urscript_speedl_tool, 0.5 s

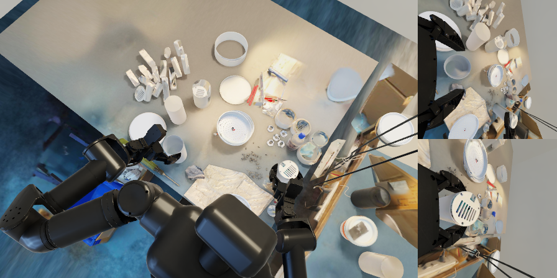R 336 1142 217, 25 50 83, 96 1 -29, 82. L -145 1062 307, 54 76 36, 55 0 -83, 105. Camera 1280, 0 96 29, 100 0 0

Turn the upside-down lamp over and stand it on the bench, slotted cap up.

speedl(in_tool([-0.002, -0.001, 0.001, 0.00, 0.00, 0.00]), a=5) # right
rq_move(102) # right
speedl(in_tool([-0.025, -0.012, 0.010, 0.00, 0.00, 0.00]), a=5) # left
rq_move(0) # left
